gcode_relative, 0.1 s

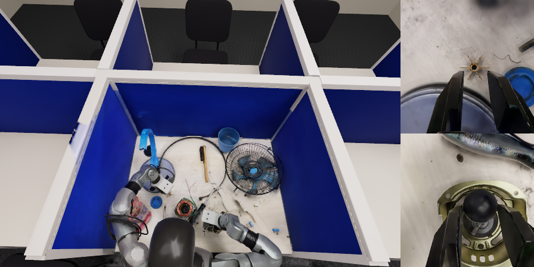R 164 -107 41, 7 42 -90, 98 -21 -3, 32. L 285 119 59, -26 -40 -88, -85 52 2, 23. Camera 56 -48 1059, 49 2 -87, 7 -100 1

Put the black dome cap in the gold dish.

T1 G91 G1 X0.1 Y0.2 Z-2.8 A0.0 B0.0 C0.0 S0.0
T2 G91 G1 X0.0 Y0.0 Z0.0 A0.0 B0.0 C0.0 S24.0
